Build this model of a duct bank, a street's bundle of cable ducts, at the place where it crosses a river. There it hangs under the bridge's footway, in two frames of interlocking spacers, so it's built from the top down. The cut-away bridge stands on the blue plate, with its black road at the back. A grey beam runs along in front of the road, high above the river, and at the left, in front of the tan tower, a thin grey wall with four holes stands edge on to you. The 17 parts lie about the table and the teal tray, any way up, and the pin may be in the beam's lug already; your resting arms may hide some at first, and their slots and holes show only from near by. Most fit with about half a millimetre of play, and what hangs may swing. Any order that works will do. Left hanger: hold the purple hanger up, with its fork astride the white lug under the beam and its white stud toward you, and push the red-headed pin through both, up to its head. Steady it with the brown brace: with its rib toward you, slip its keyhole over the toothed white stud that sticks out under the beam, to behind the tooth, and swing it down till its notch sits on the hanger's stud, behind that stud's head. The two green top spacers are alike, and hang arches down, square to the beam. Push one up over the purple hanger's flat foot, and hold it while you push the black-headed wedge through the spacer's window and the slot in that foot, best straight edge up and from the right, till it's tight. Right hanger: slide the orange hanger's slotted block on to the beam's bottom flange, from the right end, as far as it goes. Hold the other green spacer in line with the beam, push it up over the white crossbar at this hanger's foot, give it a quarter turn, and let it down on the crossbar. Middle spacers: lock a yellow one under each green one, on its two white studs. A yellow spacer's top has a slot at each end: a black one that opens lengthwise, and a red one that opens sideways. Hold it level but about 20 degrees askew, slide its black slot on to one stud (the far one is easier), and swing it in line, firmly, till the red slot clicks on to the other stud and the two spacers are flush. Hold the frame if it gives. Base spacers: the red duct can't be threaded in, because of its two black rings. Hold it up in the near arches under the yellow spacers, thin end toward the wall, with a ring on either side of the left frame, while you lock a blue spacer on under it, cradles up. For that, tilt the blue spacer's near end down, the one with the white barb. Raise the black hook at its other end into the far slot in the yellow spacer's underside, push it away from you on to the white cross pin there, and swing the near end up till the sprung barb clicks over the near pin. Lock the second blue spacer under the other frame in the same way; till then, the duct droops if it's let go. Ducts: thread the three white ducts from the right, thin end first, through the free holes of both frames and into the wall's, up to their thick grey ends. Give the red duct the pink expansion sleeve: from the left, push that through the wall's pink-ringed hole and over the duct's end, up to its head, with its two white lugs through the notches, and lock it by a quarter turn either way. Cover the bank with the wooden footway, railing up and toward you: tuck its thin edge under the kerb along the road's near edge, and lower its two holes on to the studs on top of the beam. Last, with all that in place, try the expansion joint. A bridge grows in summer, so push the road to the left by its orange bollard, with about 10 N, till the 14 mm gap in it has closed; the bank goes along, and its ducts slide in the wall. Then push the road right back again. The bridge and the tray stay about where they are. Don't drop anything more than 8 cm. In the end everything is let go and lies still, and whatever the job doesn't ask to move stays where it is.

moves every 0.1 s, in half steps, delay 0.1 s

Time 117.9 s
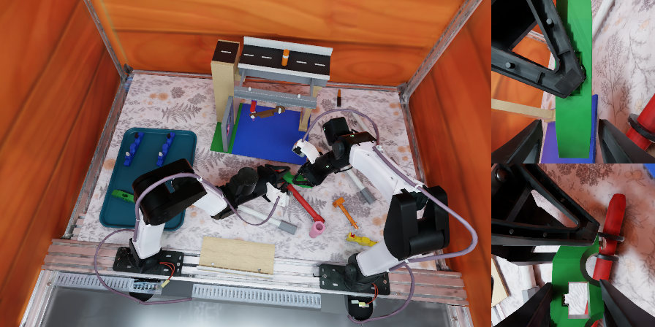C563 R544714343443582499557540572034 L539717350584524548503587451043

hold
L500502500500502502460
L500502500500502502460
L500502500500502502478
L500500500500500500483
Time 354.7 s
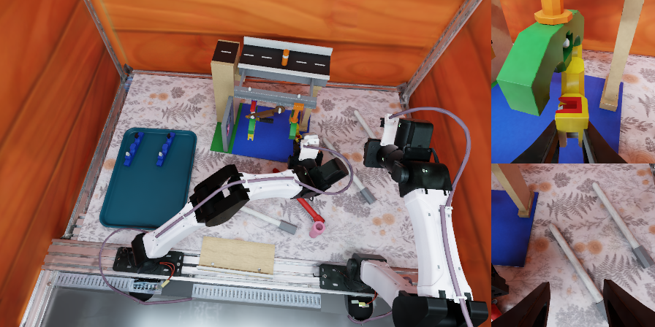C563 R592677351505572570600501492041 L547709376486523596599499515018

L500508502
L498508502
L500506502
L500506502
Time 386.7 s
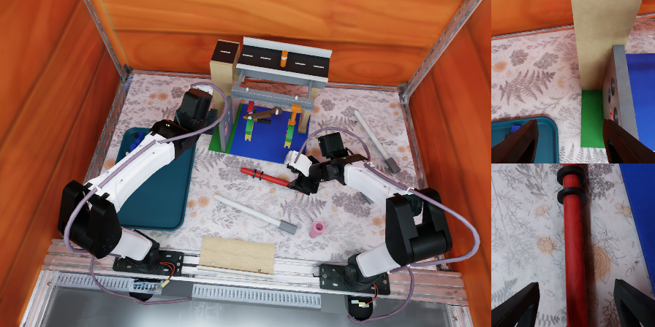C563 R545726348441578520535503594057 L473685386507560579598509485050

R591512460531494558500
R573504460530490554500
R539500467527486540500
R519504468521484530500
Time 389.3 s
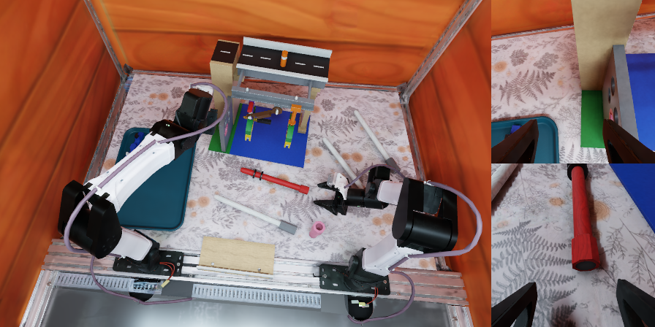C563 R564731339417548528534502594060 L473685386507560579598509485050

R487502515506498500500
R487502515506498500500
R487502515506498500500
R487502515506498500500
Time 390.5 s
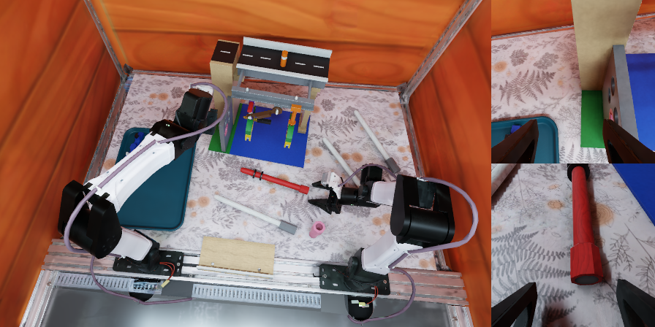C563 R560734340416547527533503594060 L473685386507560579598509485050

R493508515505500494500
R493508515505500494500
R495508514505502494500
R495508514505502494500
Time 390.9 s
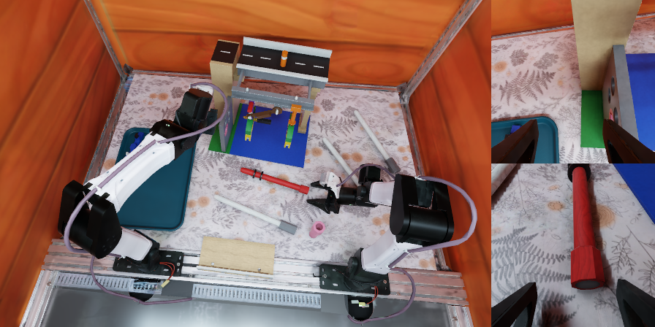C563 R559734340416547527532503595060 L473685386507560579598509485050

R495508514505502494500
R495508516505500494500
R495508516507500493500
R493508517507500491500
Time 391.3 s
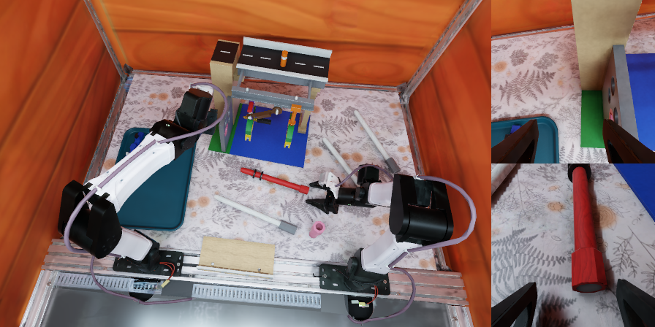C563 R558735341416547527533503594060 L473685386507560579598509485050

R493506519507502491500
R493506519505502492500
R495506518505502494500
R495508518507502493500
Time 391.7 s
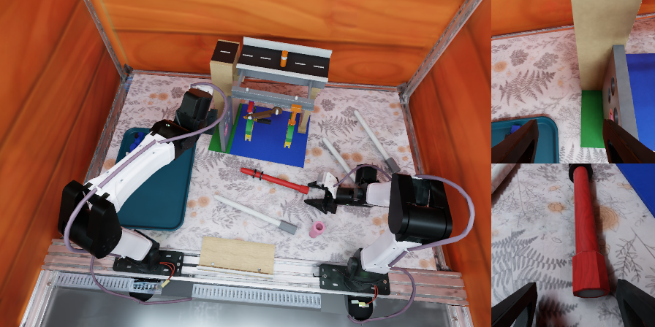C563 R557735341416547527532503595060 L473685386507560579598509485050

R495508518507502493500
R493506519507502493500
R493502519507500493500
R494500521507500493500
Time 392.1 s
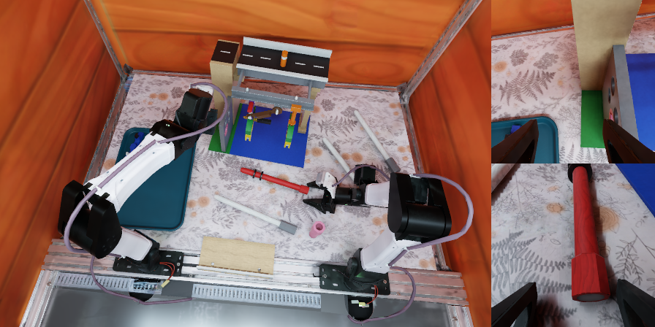C563 R556736341416546527532504595060 L473685386507560579598509485050

R494500521508500495500
R494498523508500495500
R496496522508500495500
R496496522508500495500
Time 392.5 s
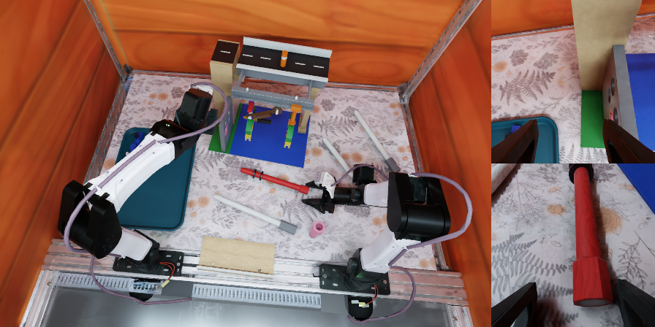C563 R555736341415546526532504595060 L473685386507560579598509485050

R498496522510500495500
R498496522510500495500
R498494524510500495500
R498494524510500495500
R500496522510500495500
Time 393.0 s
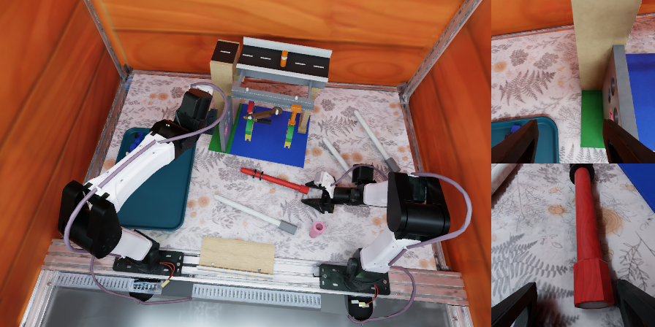C563 R554736341415546526531504595060 L473685386507560579598509485050

R502496520508502495500
R503498518506502496500
R503498510
R502498506
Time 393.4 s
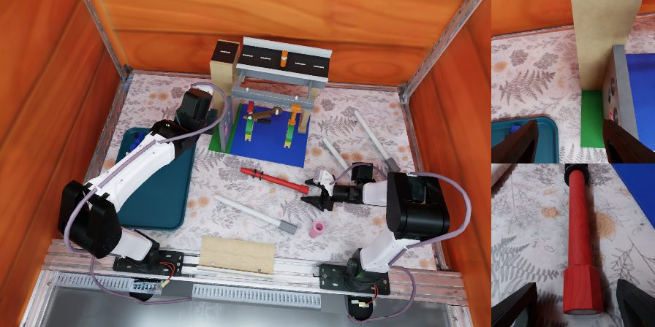C563 R554736343416547528532501595060 L473685386507560579598509485050

hold
hold
hold
R500498498500500500460
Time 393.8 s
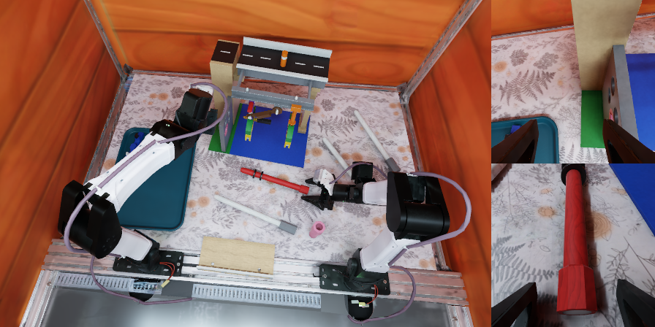C563 R555736344417547528532500595060 L473685386507560579598509485050

R500498498500500500460
R500498498500500500460
R500498498500500500475
R500498498500500500475
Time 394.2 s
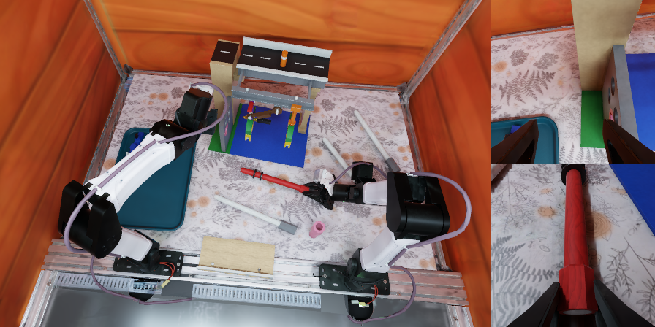C563 R555736344417547528532500595025 L473685386507560579598509485050

R500500498500500500475
R500500498
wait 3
R500484504 L494510496502500498500
R501468508502500500490 L488520495504500498500
R501446508 L468538482504502498500
R498430506 L451550470506504496500
R496416498 L428554458511506493500
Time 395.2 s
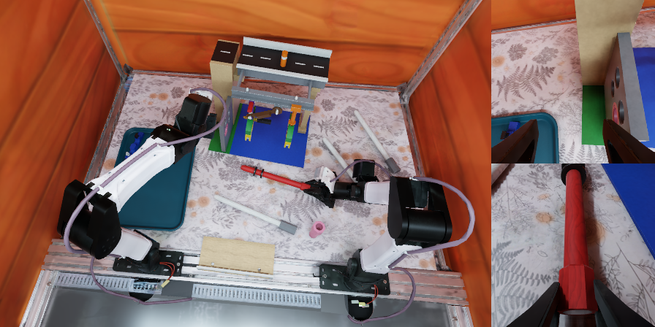C563 R555731345417548530533497594025 L470691384506561579598509485050

R495408492496498504490 L420556452515508491500
R495426488492498505490 L416564451517512491500
R495446488490498505490 L416568451519514490500
R495476486488498505490 L420568450521518490500
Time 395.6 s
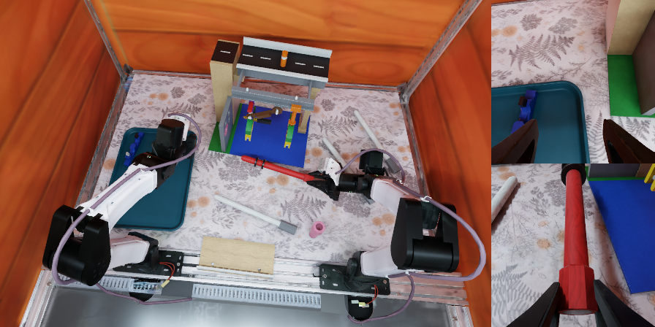C563 R555718346418547532533494594025 L454706375507561579599506487050

R495488486490498505490 L424568450523520490500
R495490492 L430564454523522492500
R496486498 L436564455523524492500
R496486502 L453544464524526494500
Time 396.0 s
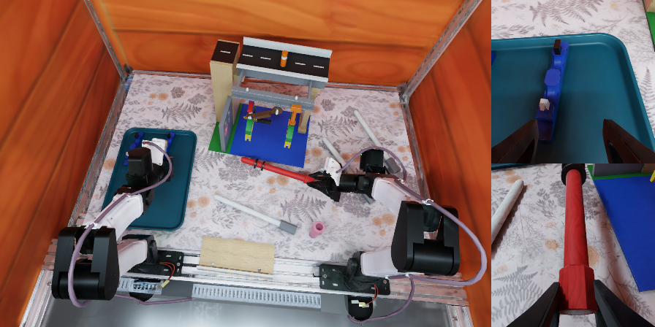C563 R555718345417548529533499594025 L436723365509559580599501488050

R498486502 L466532473524528496500
R498494500 L489506487524528500500
R496504498 L500494494522526502500
R496506496 L514486497518522503500
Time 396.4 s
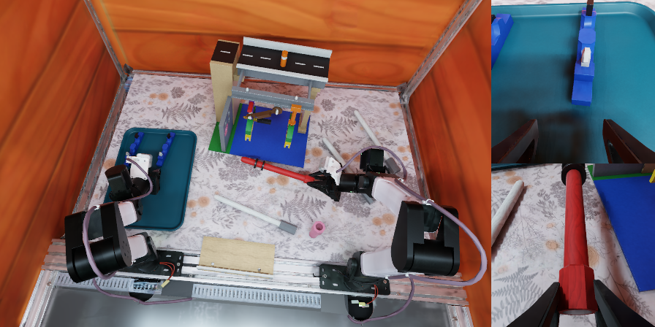C563 R555718345417548529533500594025 L426731360514555583599498485050

R496506496 L516490495512516503500
R498508494 L517498491508514501500
R496508494 L515502489504510500500
R496508494 L513504489502508498500
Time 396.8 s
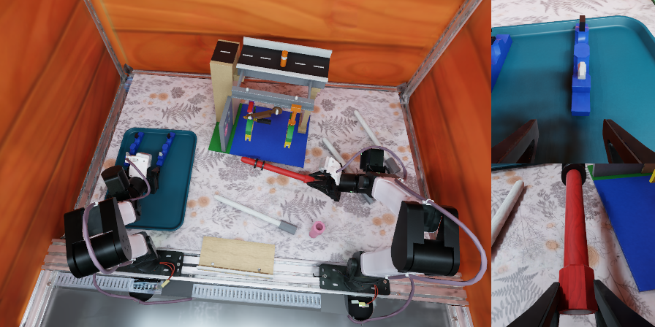C563 R555718345417548529533500594025 L427729361517550585598501480050

R496508494 L511506487500506498500
R498508494 L509506489
R498506494 L505502494
R498504496 L504498498
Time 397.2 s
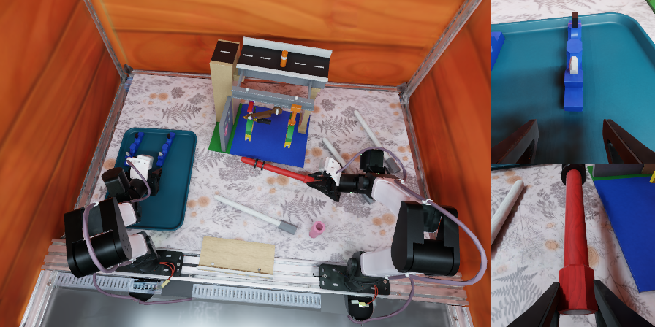C563 R555718344417548529533499595025 L428730360520550584597500477050

R498504496
R500506498
R500506498
hold
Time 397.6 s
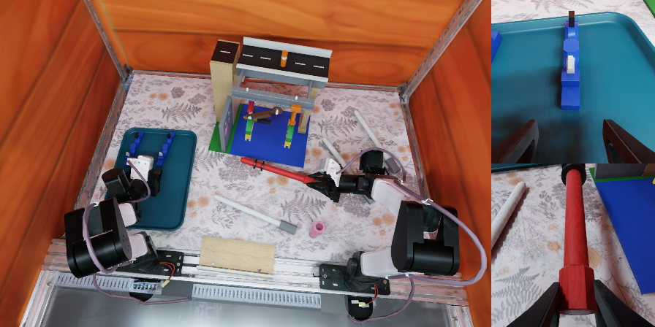C563 R554718344416547529532499595025 L428730359521549584597500476050

hold
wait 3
L495496508502498502500
L491492517502496502500
L492494521
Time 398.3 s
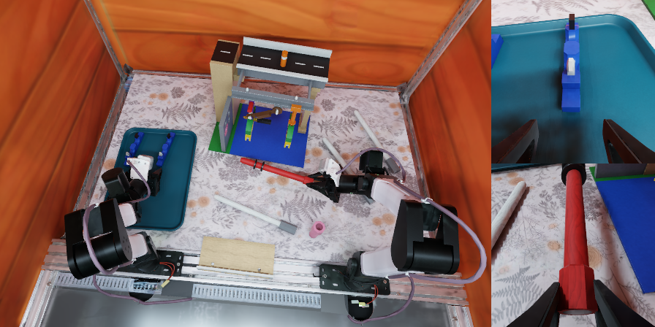C563 R554718344416547528532500595025 L428729360520549585597500476050

L494496523
L492498527
L492496529502496504500
L491494533504494504500
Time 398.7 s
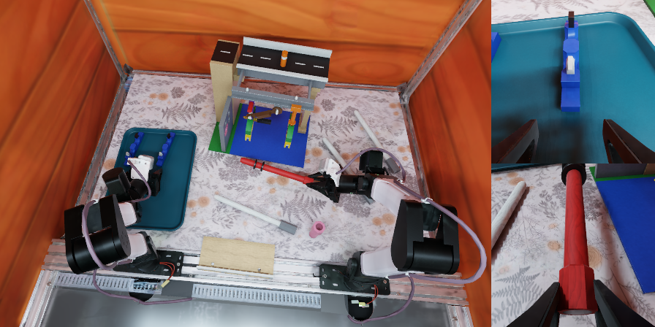C563 R554718344416547528532500595025 L429731360521549584597500476050

L491492533504494504500
L491492535504494502500
L489490535504494502500
L491492535504494502500
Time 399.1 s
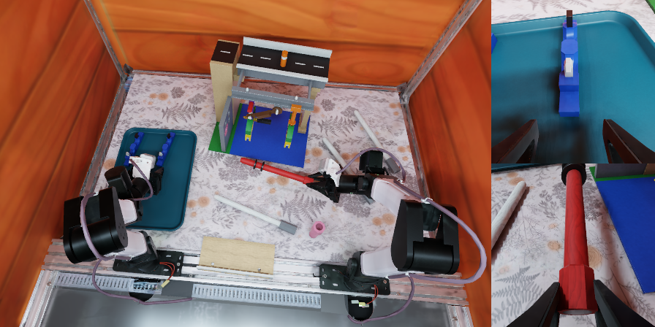C563 R554718344416547528532500595025 L429731362521550584597501475050

L491492533504492502500
L492494531504492502500
L490494531502492502500
L488494529502492502500
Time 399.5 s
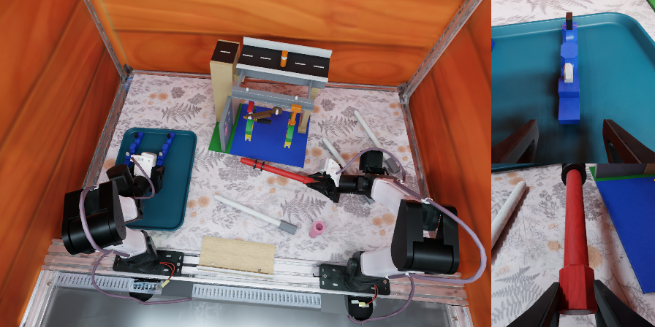C563 R554718344416547528532500595025 L430732363521549584597501475050

L488492529504494502500
L490496527502494500500
L492498527502494500500
L492494529502494500500
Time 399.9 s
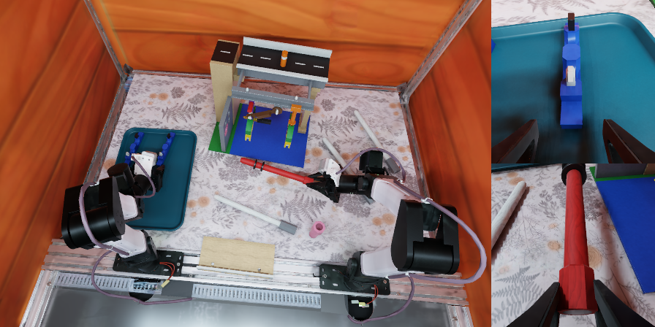C563 R554718344416547528532500595025 L429732365521549584597501475050

L492496529502494500500
L492496529504492502500
L492498527502492502500
L492496527502494500500
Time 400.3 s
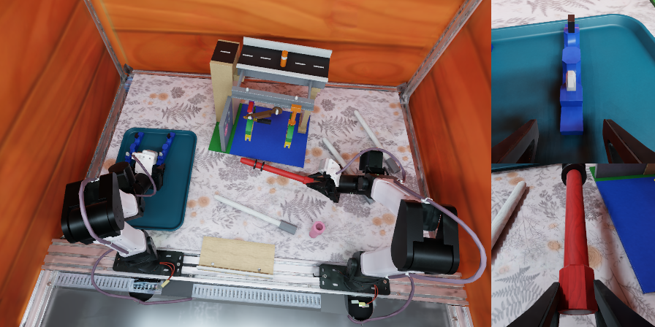C563 R554718344416547528532500595025 L430733366521549585597501475050

L490496527502492500500
L490496527502492500500
L492498527502494500500
L492498527502494500500
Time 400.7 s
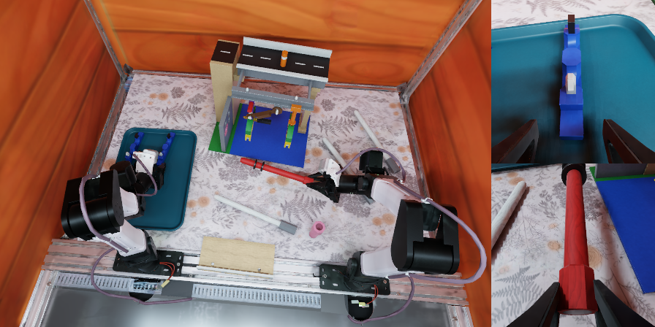C563 R554718344416547528532500595025 L430733367521549585597501476050

L492498527502494500500
L496500524
L498502522
L500504520500496500500
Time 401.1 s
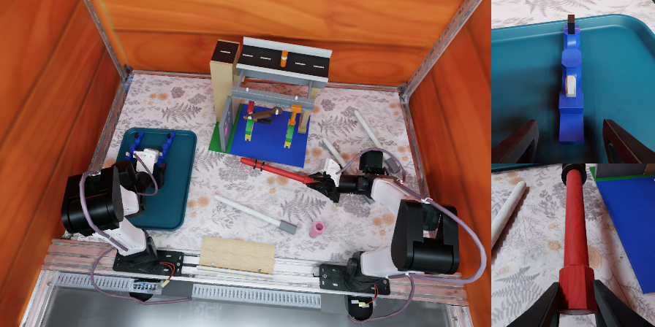C563 R554718344416547528532500595025 L430734368521549584597501475050

L497504518
L497504516
L499504514500498500500
L497502514
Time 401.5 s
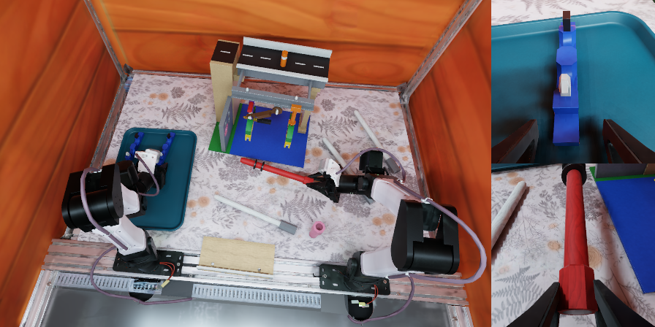C563 R554718344416547528532500595025 L431735368522549584597501474050

L497502514
L497502514
L497502514
L497500514
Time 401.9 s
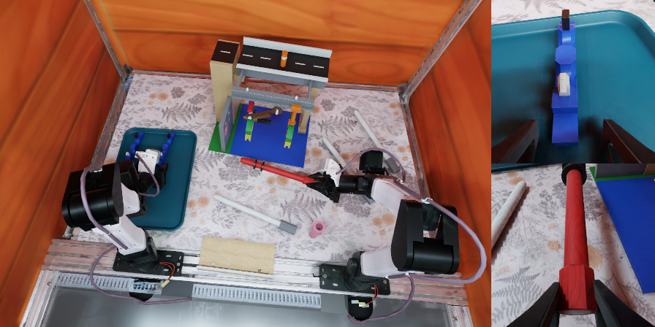C563 R554718344416547528532500595025 L431735368522550584597501474050

L497500514
L495498514
L495498510
L495498506
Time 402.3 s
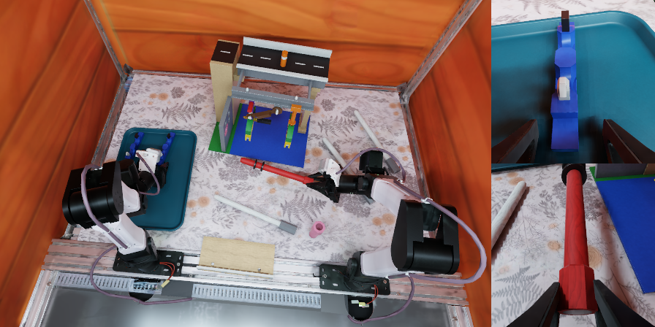C563 R554718344416547528532500595025 L431735369522549584597501474050

hold
hold
hold
hold
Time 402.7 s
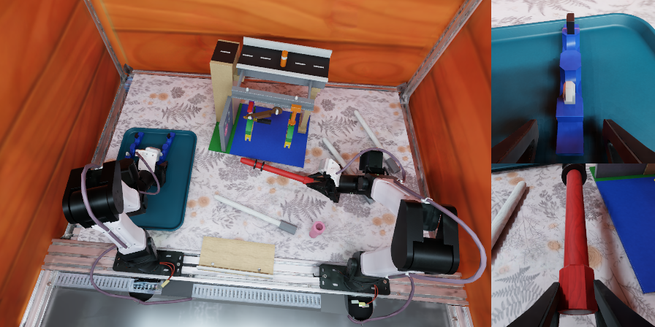C563 R554718344416547528532500595025 L431735370521549584597501476050

hold
L500500500500500500460
L500500500500500500460
L502502498500500500469
